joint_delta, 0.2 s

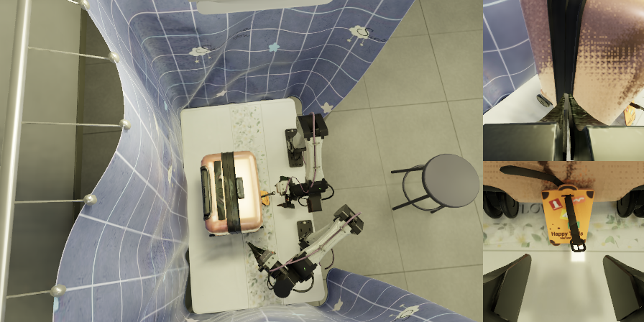R joints 92 88 53 -57 60 94, 119 14 98, 87 1 -50, 0 -100 -1, 86. L joints 36 56 50 -14 83 19, 267 217 303, 67 -74 -4, -74 -67 1, 0. Camera 283 200 1528, -1 -25 -97, -100 9 -1

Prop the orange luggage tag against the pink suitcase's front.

R503499507478514507501
